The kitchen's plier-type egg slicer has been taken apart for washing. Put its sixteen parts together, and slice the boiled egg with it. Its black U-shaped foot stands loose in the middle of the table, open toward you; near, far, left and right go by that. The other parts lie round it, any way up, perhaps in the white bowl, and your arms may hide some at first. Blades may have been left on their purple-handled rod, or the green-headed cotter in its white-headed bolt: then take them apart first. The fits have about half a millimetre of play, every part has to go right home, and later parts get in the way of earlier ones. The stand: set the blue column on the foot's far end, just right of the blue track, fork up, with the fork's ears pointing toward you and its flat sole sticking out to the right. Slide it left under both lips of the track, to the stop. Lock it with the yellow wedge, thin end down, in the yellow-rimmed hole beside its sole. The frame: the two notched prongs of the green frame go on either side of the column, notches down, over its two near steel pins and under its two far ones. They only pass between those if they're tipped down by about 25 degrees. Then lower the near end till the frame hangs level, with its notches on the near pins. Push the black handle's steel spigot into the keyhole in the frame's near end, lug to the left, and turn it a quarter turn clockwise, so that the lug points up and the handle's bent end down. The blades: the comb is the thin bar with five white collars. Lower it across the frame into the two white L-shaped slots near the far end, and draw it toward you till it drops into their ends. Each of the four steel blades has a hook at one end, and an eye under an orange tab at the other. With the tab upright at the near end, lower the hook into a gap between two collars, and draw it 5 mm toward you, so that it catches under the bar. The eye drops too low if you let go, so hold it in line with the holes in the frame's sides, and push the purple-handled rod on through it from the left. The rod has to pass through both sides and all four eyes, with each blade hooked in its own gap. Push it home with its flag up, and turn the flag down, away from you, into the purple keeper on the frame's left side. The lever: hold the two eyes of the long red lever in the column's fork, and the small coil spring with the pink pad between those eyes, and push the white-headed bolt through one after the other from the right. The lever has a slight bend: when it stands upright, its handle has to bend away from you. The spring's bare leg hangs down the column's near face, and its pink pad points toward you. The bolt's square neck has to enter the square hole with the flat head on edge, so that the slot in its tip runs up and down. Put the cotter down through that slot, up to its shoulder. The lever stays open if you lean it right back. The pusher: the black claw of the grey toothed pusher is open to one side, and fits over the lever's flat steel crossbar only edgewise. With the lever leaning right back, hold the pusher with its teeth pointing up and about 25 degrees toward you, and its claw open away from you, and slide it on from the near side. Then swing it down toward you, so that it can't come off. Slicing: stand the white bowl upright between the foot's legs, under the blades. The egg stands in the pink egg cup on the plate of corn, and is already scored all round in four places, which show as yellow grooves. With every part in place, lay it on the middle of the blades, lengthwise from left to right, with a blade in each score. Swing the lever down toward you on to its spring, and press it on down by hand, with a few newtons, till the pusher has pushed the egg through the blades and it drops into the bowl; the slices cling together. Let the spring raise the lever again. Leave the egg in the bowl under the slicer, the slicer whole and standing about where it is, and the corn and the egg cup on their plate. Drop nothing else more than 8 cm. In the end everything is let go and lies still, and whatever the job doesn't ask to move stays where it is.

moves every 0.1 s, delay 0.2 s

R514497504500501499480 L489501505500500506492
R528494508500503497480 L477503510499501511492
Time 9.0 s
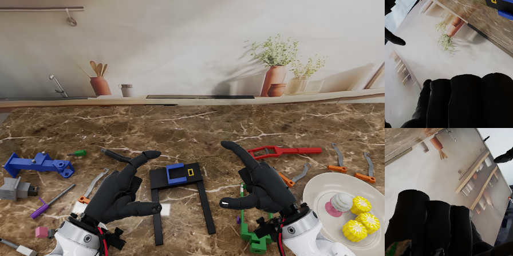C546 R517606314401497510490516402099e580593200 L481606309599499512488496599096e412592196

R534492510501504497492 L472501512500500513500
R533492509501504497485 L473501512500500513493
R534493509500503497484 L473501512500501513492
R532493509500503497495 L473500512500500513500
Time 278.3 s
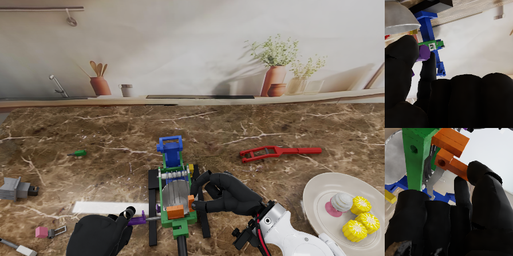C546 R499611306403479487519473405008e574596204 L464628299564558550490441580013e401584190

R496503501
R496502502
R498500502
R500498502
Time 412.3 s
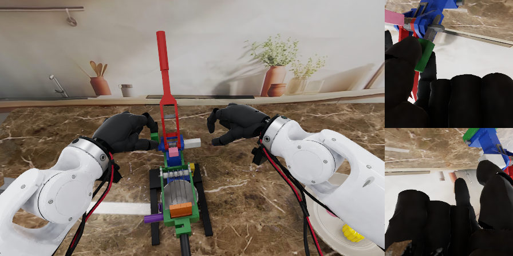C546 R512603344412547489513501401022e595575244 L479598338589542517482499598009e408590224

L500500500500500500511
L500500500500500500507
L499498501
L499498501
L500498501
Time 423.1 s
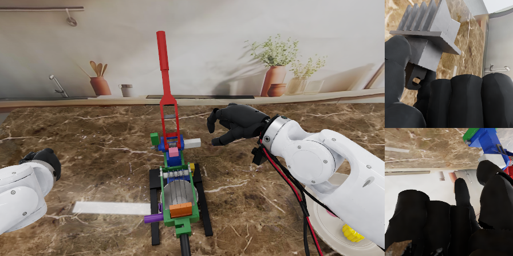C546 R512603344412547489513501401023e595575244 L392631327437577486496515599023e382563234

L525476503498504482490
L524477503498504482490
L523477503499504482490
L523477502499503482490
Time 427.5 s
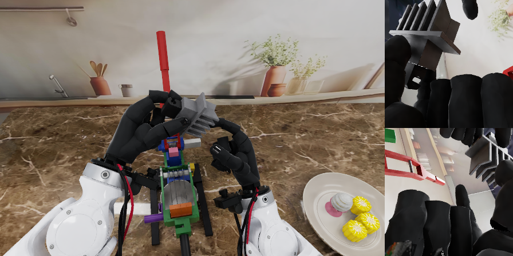C546 R507580322445416495510499400046e572596221 L496562321587451504494499600023e412593219

L506493498500499495490
L505494499500499496490
L502497500
hold
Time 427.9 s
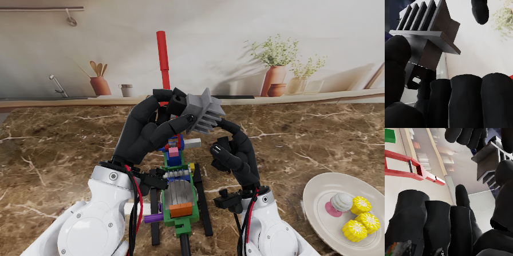C546 R507580322446416495510499400046e571596220 L498560320584446507492500600023e415594219

hold
hold
R495491499501499501500
R490482499
R487478498
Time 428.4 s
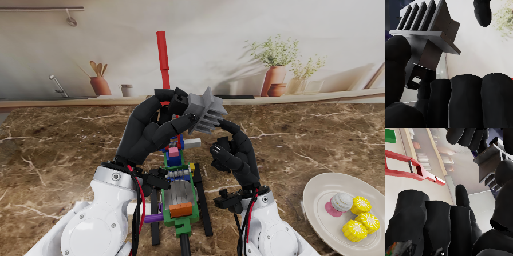C546 R507580322446416495510499400046e570596220 L499560320584446507492501600023e416595219

R488480498
R490485498
R492488499
R499491500500500501490
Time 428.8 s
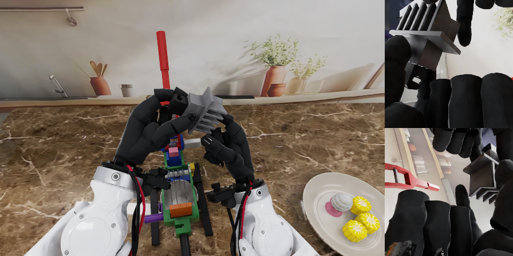C546 R502572321446416494510500401046e569597219 L498560320584446508491501600023e416595219

R505493500500500500490e500500496
R506496500500500500460e500500496
R505497500500501501463
R502498500500501501469
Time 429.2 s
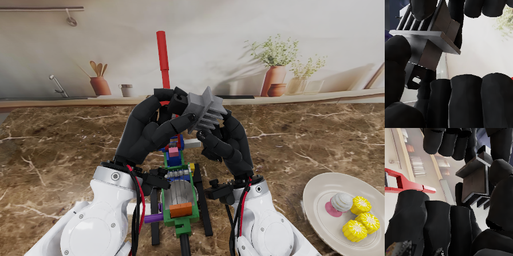C546 R502569321446416494511500401037e569597219 L498560320584446507491501600023e416595219

R502499501500501500469
R502499501500500500469
R502499501
R502499501
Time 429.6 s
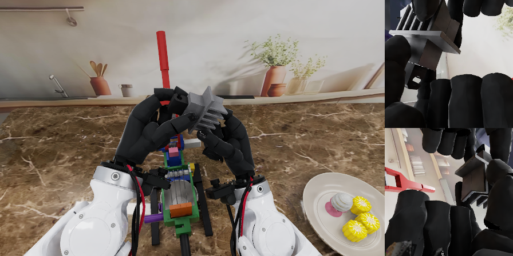C546 R502569321446416494510500401035e569597218 L498559320583445507492500600023e416595219

R502499501
R502499501
R502499501
R502499501
R502499501
R502499501 L500501500500500500514
R502499501 L500501500500500500510
R502499501 L500501500500500500510
hold
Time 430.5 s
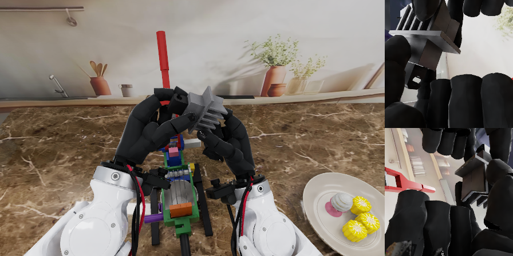C546 R502569321446416494511500401035e569597218 L498559320583445507491500600025e416595219

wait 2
L498503499500500500509
L495506499500500500509
L485507499
L478505499
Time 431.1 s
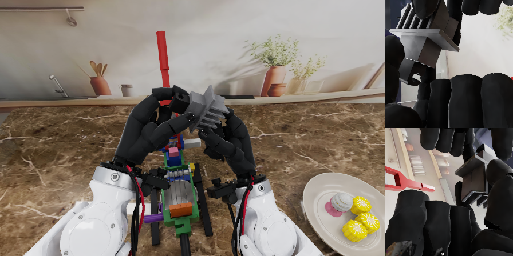C546 R503569321446416494510500401035e569597218 L498560320583445507491500600033e415594218

L480503498
L484501498
L487501498
L489500499
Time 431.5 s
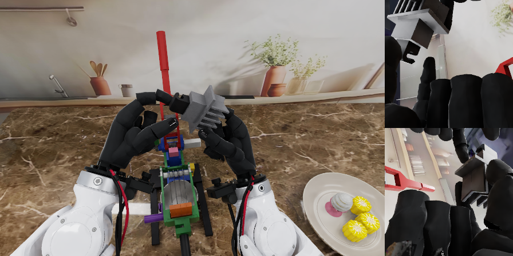C546 R503569321446416494510500401035e569597218 L491562320583445508491500600035e411593216

L491500499
L492500499
L493501498
L493500498
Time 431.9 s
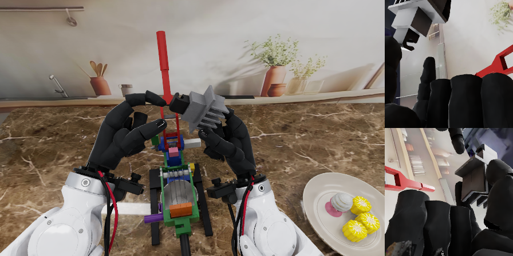C546 R503569321446416494510500401035e569597218 L486562320583445508491500600035e408592214

L493500499
L495500499
hold
hold
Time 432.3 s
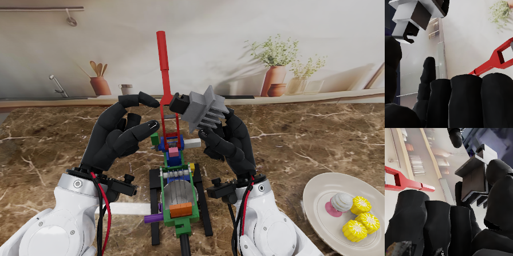C546 R503569321446416494510500401035e569597218 L484563319583445508491500600035e406591214

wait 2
R499501500501502495490 L490504509499502495500
R498502501502503489490 L479510518498504489500
R499502502502503488490 L474514523497503489500
R500502502502503487490 L474515523496503489500
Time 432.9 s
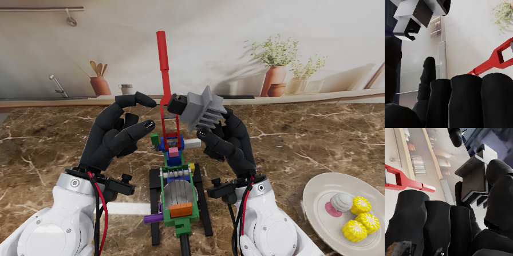C546 R502569321442419494509501400035e570597218 L481564321580440506494502600035e406591214

R499502501502503487490 L474514524497503489500
R500502501502503488490 L476514523497503490500
R498503501502504485490 L486508514498501495500
R498504502503505482490 L496503505
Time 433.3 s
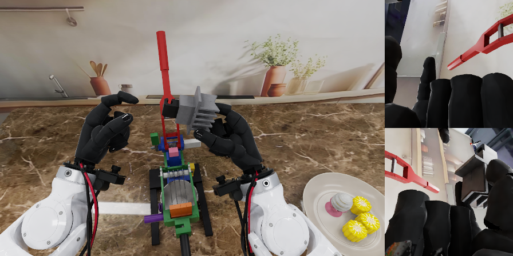C546 R501570322427431495505502400035e574596218 L470569330569428504501507600035e408591219

R499503501504505482490
R499503502504505482490
R498502502503504482490
R498501502503504482490
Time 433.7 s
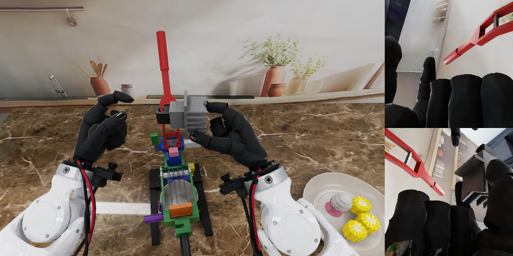C546 R500572323412452498499506400035e578594218 L468570332567426505501508600035e408591221

R497501501504504481490
R497502501504504481490
R496502501504505481490
R496502501504505482490
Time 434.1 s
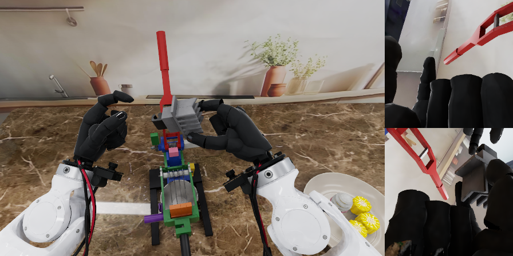C546 R499574324402478502495511401035e583592219 L468570332567426505501508600035e408591221

R496501500504504482490
R496502501503504481490
R496501501503504481490
R496501500504504482490
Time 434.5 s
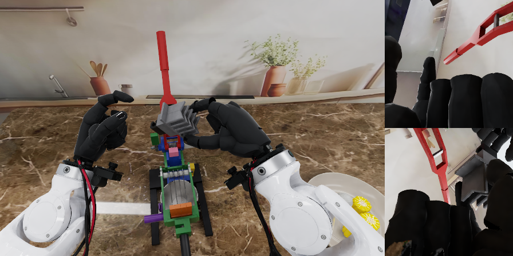C546 R498575325401506509492518402035e587589222 L468570332567426505501508600035e408591221

R496501500504504482490
R495502501504504481490
R495501501504504481490
R495501501503504482490
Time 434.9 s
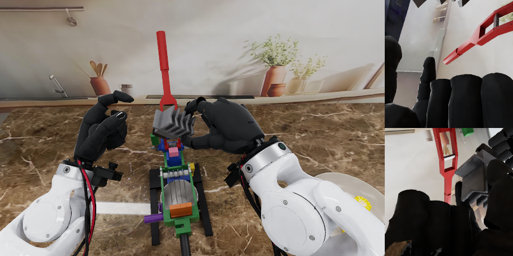C546 R497577326407532517491525404035e590587227 L468570332567426505501508600035e408591221

R495502501504504482490
R495502501504504482490
R495502500503504482490
R494501501504504482490
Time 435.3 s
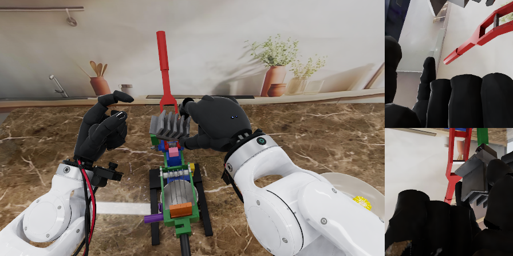C546 R496579327420555525493532406035e590584234 L468570332567426505501508600035e408591221

R493501501504504482490
R494502501503504481490
R494500505503503483490
R494498508503503486490
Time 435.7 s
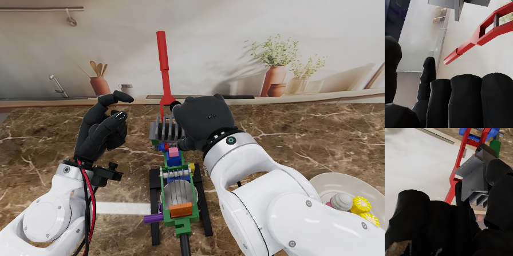C546 R495580327440573533496538408035e588580244 L468570332567426505501508600035e408591221

R496499506502502491490
R497498505501500497490
R499497506
R499496508
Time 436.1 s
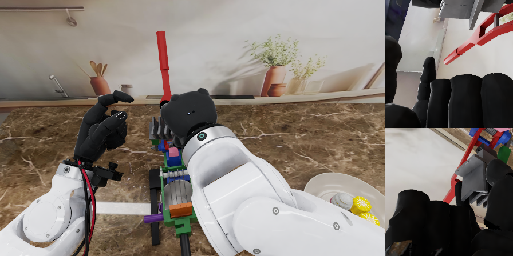C546 R493580329455581537500541409035e584577251 L468570332567426505501508600035e408591221

R499496508
R499496507
R500497504
R500498501
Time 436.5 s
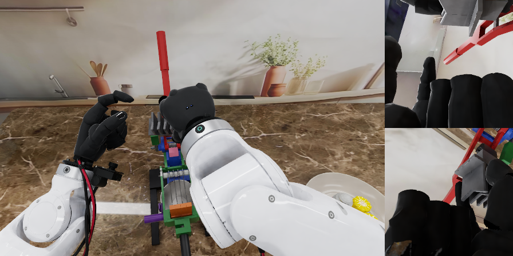C546 R492579332455581537500542409035e583577253 L468570332567426505501508600035e408591221

hold
hold
R501499503
R501497505
R501496506
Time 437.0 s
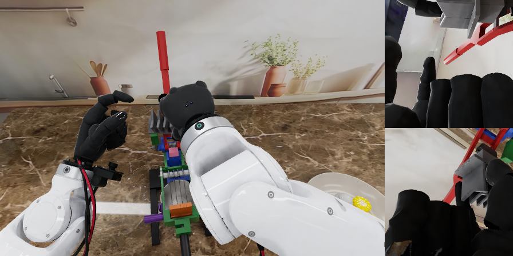C546 R492579333455581537500542409035e583577253 L468570332567426505501508600035e408591221

R500496505
R500498505
R499498504
R499499502
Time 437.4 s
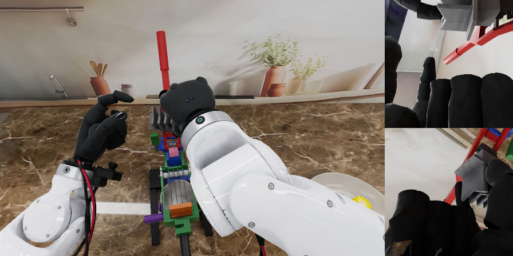C546 R493578334455581537500542409035e583576254 L468570332567426505501508600035e408591221

R498499501
R498499501
R498500500
R500500501499498501490
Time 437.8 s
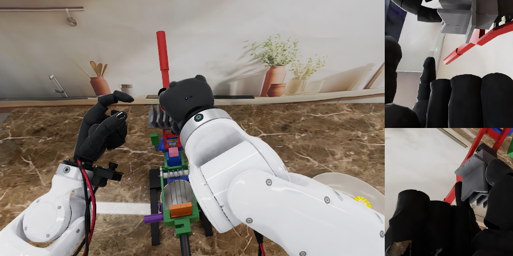C546 R492577335455581537500542409035e582576254 L468570332567426505501508600035e408591221

R501500503499496502490
R504500505500495502490
R504500504500495502490
R505500504499496502490
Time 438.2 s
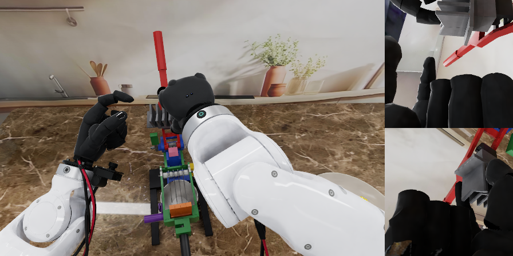C546 R492577336452580535504541409035e583576254 L468570332567426505501508600035e408591221

R504500504499496502490
R504500504500497502490
R504501505500497502490
R503501505499497502490
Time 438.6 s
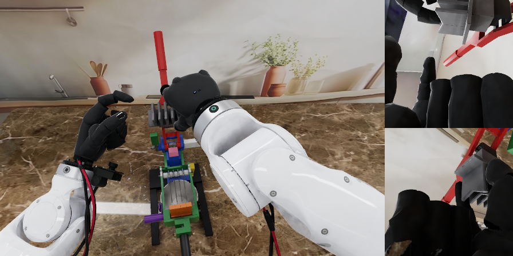C546 R493576337447579531509541409035e586575252 L468570332567426505501508600035e408591221

R504501505499497501490
R503500503
R503501502
R501501500
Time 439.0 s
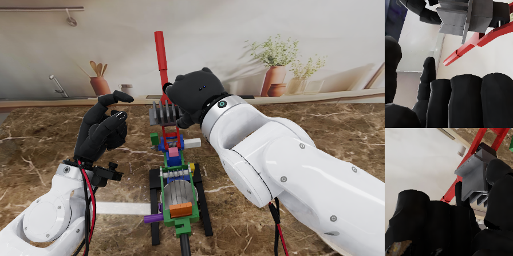C546 R493576338444578527512541409035e587575252 L468570332567426505501508600035e408591221

hold
R501500502500500501490
R502500503500500502490
R502500504
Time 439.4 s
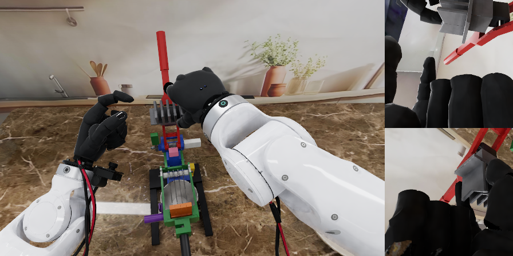C546 R493576339444578527513541410035e588575252 L468570332567426505501508600035e408591221

R502500504500501502490
R501500504
R501500503
R500499503
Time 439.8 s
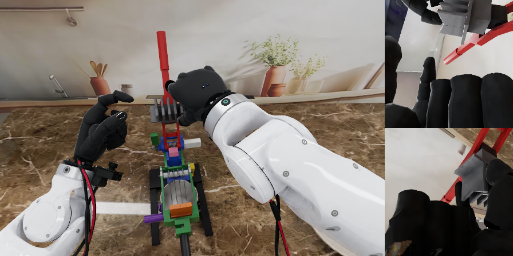C546 R494576340442577528512541410035e588575251 L468570332567426505501508600035e408591221

R500499504
R500498504
R500498504
R500499503
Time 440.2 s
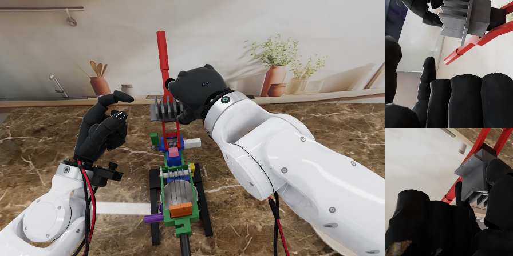C546 R494576341442577528511541410035e587575252 L468570332567426505501508600035e408591221

hold
hold
hold
R501501498506500501490
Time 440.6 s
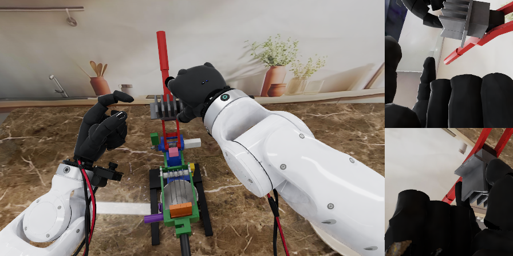C546 R493575342442577528511541410035e587575252 L468570332567426505501508600035e408591221

R501502496512500501490
R501505493513500502490
R501505493513500502490
R502505493513500502490
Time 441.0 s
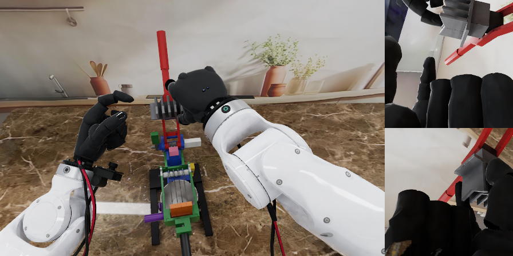C546 R493576341441572536511551415035e588577249 L468570332567426505501508600035e408591221

R502506494513500502490
R502507494514501503490
R502507494514501503490
R501506496509500501490
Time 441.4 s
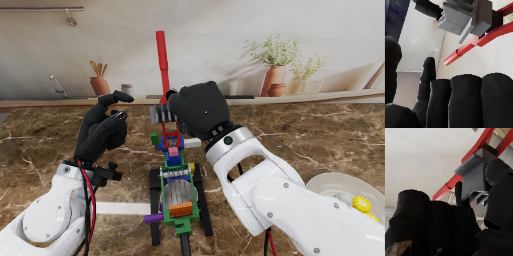C546 R494577338439562549509567426035e589580244 L468570332567426505501508600035e408591221

R501506497509500501490
R501506496512501502490
R501506496510501502490
R501507496510500502490
